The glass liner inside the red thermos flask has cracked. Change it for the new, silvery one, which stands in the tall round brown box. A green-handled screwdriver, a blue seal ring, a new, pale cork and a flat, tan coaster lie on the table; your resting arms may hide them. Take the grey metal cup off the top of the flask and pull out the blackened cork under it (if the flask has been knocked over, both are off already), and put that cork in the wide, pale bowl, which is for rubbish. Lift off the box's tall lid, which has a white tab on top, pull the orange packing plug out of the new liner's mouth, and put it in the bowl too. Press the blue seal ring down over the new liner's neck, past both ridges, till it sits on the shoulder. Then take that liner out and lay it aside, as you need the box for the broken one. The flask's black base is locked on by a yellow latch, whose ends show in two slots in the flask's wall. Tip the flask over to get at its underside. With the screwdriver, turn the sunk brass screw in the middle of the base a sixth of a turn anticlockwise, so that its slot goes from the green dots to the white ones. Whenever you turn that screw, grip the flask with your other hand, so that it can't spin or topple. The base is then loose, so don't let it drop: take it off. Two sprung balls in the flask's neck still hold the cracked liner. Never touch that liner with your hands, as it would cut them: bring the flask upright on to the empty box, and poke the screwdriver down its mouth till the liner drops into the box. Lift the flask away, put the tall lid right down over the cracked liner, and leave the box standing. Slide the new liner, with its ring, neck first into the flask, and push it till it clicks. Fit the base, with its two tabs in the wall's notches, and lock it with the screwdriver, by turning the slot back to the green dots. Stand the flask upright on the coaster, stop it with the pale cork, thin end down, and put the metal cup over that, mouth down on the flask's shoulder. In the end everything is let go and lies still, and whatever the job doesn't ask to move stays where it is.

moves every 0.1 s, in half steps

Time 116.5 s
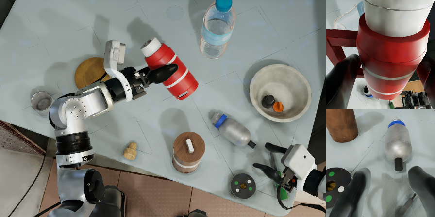C573 R554723293427543553560501580037e569676240 L505699334586519548536412470059e463693272

R533502507498508498500 L520510511445494458490
R521500505 L521506505447494456490
R512500500 L518504499447496456490
R510500500 L516502496449498455490
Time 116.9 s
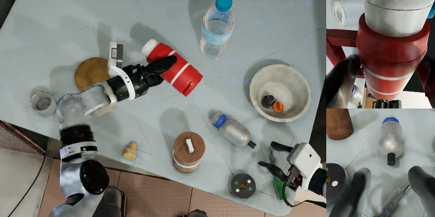C573 R556723294428544554561502579037e569677240 L507702336586514549514401505059e465690274

R508500501 L514498488448500453490
R508500501 L510498486448500453490
R506500501 L507492481450500451490
R506500501 L510492474452504451490
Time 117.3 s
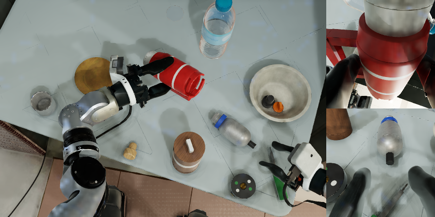C573 R557723294429544555562502579037e569677240 L507705334587509548488408539059e466690274

L502488471454504448490e512520484
L501490465454504448490e523520478
L501488465458504452490
L496488472465502459490
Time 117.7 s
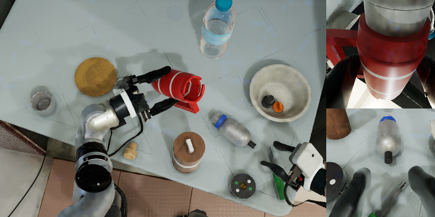C573 R557723294429544556562501578037e569677240 L508707327589498545466432564059e470693271

L490488485477500471490
L496488488487502480490
L501488494497502490490
L506486497
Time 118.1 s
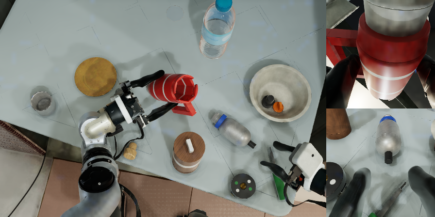C573 R557723294429544555562502578037e569677240 L506707326588493547458444571059e472693270

L508486499506504499490
L510486498506504499490
L510486498508504499490
L510486498508504501490
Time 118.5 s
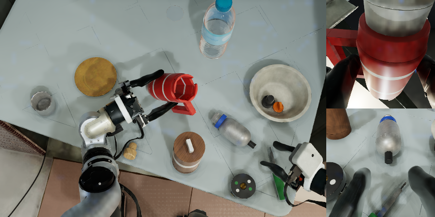C573 R557723294429544555562502578037e569677240 L506706326588493547458443571059e472693270

L510488497506504501490
L504494499
L504496497
hold
